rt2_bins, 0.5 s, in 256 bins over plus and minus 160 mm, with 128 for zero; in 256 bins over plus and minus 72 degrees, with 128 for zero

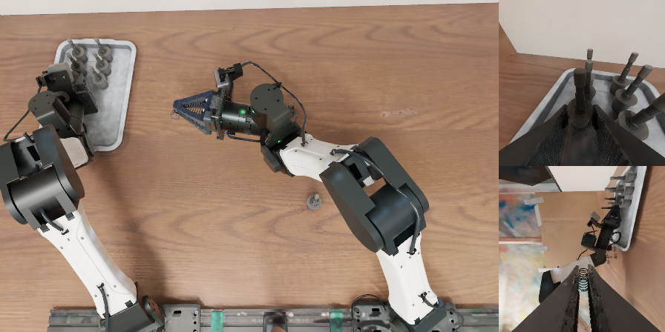R 395 177 178, 21 98 1, 0 1 -100, 15. L 547 467 36, 94 17 -30, 18 -98 1, 26. Camera 24 24 895, 33 3 -94, -1 -100 -3

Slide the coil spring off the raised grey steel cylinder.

0 127 128 127 128 129 128 232 128 128 124 129 128 128 151
